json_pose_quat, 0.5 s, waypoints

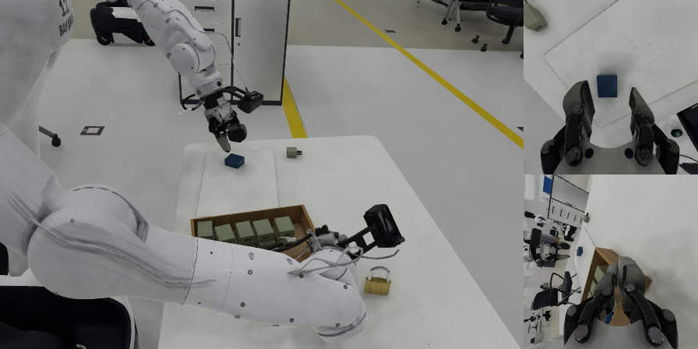R 543 -87 72, 28 88 -39, 38 -48 -79, 0. L 378 299 76, 36 -24 -90, -56 -83 0, 56. Camera 344 -656 612, 10 83 -55, 99 -12 0
{"right": {"position": [0.543, -0.087, 0.072], "rotation": [0.503, -0.829, -0.095, -0.226], "gripper": 0.000}, "left": {"position": [0.378, 0.299, 0.076], "rotation": [0.067, 0.933, -0.285, 0.211], "gripper": 0.056}}

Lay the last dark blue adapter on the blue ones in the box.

{"right": {"position": [0.538, -0.088, 0.065], "rotation": [0.500, -0.834, -0.093, -0.217]}, "left": {"position": [0.379, 0.309, 0.075], "rotation": [0.065, 0.933, -0.284, 0.212], "gripper": 0.057}}
